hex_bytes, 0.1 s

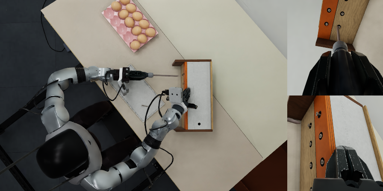R 183 1091 64, 46 50 73, 82 -56 -13, 0. L 1 1143 127, 100 5 -3, -6 97 -24, 26. Camera 1221, 0 100 4, 100 0 0

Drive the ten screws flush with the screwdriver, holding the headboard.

80C7FE7FF7F48097FAFFF8057E87FF8297FD5FCFFF
